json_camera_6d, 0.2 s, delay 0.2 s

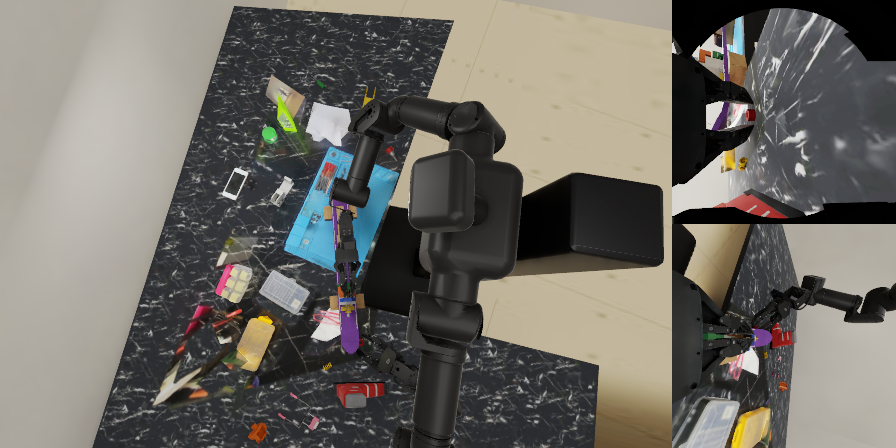R 38 232 1109, 6 100 7, -100 7 -2, 8. L 92 427 1182, -67 -22 70, -46 87 -16, 43. Camera 1259, 0 -19 -98
{"right": {"position": [0.038, 0.232, 1.109], "rotation": [0.021, 0.068, -0.997, -0.998, 0.066, -0.017], "gripper": 0.008}, "left": {"position": [0.092, 0.427, 1.182], "rotation": [0.578, 0.433, 0.691, -0.459, 0.873, -0.164], "gripper": 0.043}}

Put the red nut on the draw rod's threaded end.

{"right": {"position": [0.038, 0.232, 1.109], "rotation": [0.019, 0.069, -0.997, -0.998, 0.065, -0.015], "gripper": 0.000}, "left": {"position": [0.092, 0.427, 1.182], "rotation": [0.579, 0.431, 0.692, -0.452, 0.876, -0.167], "gripper": 0.024}}
